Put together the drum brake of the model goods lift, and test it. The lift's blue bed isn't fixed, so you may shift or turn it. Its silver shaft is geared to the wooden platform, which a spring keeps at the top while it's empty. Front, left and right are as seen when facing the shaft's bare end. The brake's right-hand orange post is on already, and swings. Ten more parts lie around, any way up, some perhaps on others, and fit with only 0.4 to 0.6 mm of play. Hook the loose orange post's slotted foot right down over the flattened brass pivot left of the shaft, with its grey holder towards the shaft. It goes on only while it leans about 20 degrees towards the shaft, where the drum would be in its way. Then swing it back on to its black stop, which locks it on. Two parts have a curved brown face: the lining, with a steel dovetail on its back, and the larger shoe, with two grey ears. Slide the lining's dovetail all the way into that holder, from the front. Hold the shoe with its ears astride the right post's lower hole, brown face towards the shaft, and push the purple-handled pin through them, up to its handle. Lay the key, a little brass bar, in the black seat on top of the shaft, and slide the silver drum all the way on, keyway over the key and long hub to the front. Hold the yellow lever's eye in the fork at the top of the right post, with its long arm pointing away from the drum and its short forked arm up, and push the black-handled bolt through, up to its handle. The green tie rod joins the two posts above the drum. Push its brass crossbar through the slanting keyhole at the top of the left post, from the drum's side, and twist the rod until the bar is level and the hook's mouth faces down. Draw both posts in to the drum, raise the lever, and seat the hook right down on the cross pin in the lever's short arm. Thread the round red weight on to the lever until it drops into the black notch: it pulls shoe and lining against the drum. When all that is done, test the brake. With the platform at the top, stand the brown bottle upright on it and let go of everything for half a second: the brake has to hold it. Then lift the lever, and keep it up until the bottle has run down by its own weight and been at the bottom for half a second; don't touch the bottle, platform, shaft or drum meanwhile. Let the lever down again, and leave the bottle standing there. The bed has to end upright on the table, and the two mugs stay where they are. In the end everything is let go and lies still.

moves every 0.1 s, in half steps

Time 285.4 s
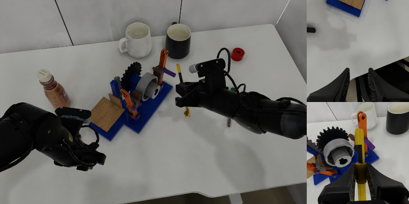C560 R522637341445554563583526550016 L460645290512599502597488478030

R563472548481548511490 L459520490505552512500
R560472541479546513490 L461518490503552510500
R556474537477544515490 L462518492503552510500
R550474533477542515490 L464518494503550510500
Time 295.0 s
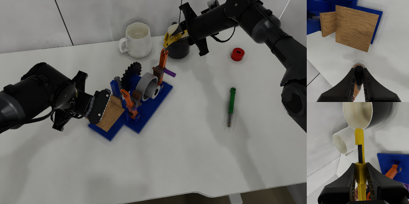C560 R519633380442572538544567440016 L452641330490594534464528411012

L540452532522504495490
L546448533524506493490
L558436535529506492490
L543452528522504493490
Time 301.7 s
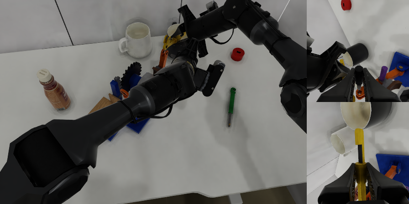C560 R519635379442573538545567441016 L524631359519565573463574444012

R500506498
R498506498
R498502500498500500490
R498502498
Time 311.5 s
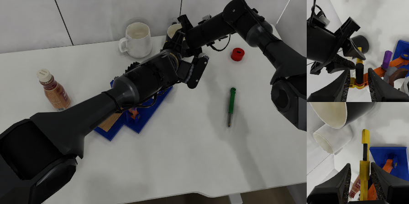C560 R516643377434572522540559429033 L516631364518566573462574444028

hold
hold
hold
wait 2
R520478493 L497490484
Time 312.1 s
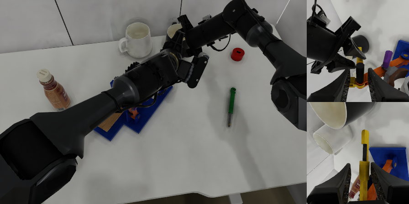C560 R517643377434572522540559429033 L516631364518566573463574443028

R541456486 L494478470
R539460486 L494480470
R551488481503498488500 L492470466
R560518473503494474500 L488466461
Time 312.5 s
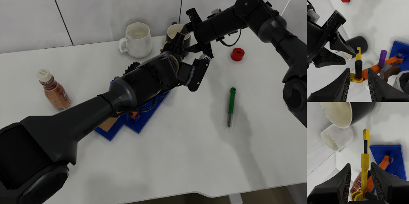C560 R523637375436573524541559430033 L516628359519566573463573443028

R568544464504490462500 L490474469
R574554464506490456500 L493482484
R555540477506494468500 L494492494
R555538477508492466506 L492498498
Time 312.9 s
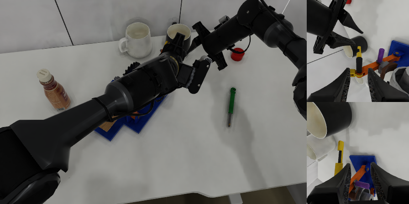C560 R533644369451584522555550433034 L515625357519566573463573443028

R560538473508488464506 L492498498
R547530477508488470500 L494496498
R551530475508486468500 L496496500
R558532467510482464500 L498496500
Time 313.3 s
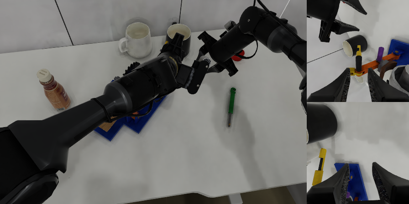C560 R540648365462590522565542437038 L515625357518566573463573443028

R568534460510478459500
R572534458510474457500
R570528458510472457506
R566524460510470459506
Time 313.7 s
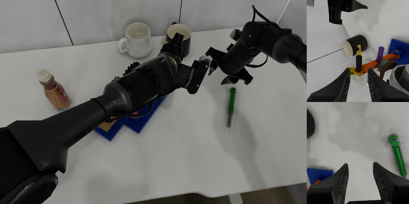C560 R553653357483596523582526450042 L514625357518566573463574443028

R546516472508478472500
R539512476507478476500
R535510476505478476500
R535512476505478476500
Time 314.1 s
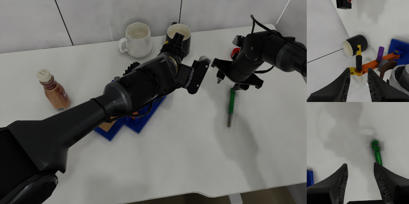C560 R560655354493597524589517459043 L514625357518566573463574443028

R525508481505484482500
R519508485505484486500
R517506487503486488500
R517506487503486488500
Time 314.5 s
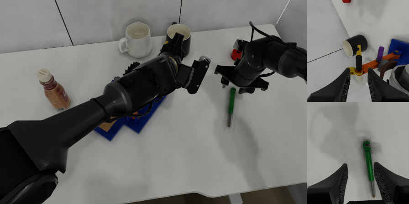C560 R564655351500597525594509467043 L514625356518566573463574443028

R515504487503486488500
R515504487503486490500
R513504487503486490500
R513506487503488490500
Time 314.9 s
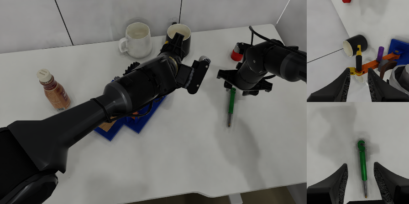C560 R567656349503596526596504472043 L514625356518566573463574443028

R509504490502490492500
R504504494500494496500
hold
hold
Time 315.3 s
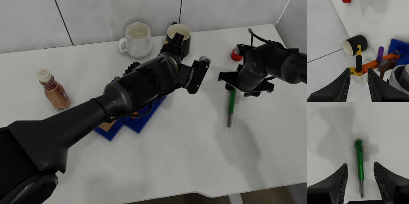C560 R567656348505596527597502474043 L514625356518566573463574443028

hold
hold
hold
hold
hold
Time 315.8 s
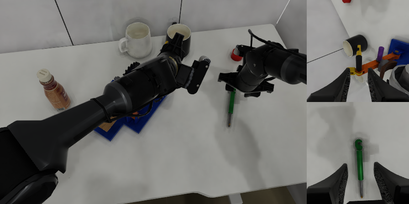C560 R567656348505596527597502475043 L514625356518566573463574443028

hold
hold
R502520508
R503538512498500498500
R503544514
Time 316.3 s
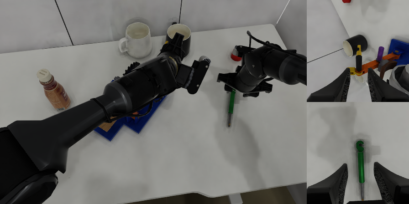C560 R567657349504596528597503476043 L514625356518566573463574443028

R505546512
R505540512
R503534512498502500500
R505528512
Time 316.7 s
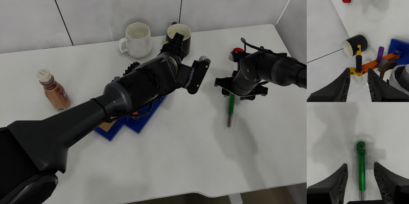C560 R567665350505597526598501478043 L514625356518566573463574443028

R505526510
R505518512
R507516514
R507516514
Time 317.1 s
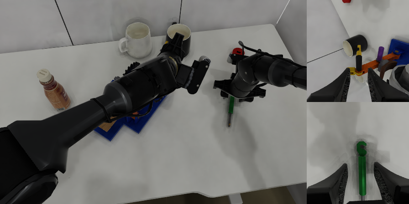C560 R567668350505597525598501478043 L514625356518566573463574443028

R509518515
R507514512
R507508512
R505504510
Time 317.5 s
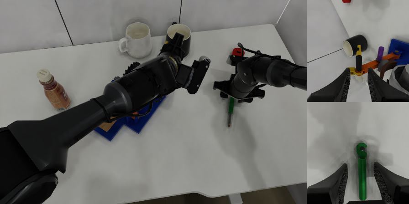C560 R567669350505597525598501478043 L514625356518566573463574443028

R505502510
R506502508
R506502508
R506504506
R504502504
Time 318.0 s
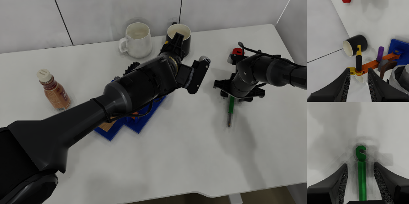C560 R568669351505597525597501477043 L514625356518566573463574443028

hold
hold
hold
hold
R500500500498500498460
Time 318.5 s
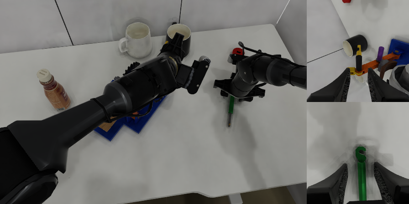C560 R568669352505597525597501476036 L514625356518566573463574443028

R500500500498500498460
R500500498498500498472
R500502494498500500488
R500502494498500500488
R500502496498500500488
R500484494
